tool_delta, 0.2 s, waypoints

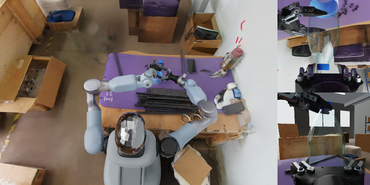R 190 1063 753, -89 0 46, 46 0 89, 88. L 188 938 758, 40 38 84, -90 -1 43, 60. Camera 1234, 2 89 45, 100 -2 0

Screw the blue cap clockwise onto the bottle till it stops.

R500500500500500500459 L496492498485500492501
